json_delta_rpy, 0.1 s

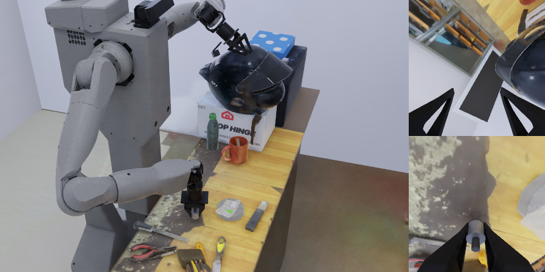R 360 -213 33, 0 1 -100, 95 32 1, 30. L 415 223 535, 78 1 -62, -40 78 -49, 89. Camera 855 -1446 1308, -29 77 -56, 94 35 0

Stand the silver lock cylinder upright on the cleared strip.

{"right": {"position": {"x": -5.5, "y": 7.4, "z": 0.8}, "rotation": {"roll": -0.1, "pitch": 0.0, "yaw": 1.4}, "grip": 0.00}, "left": {"grip": 0.98}}
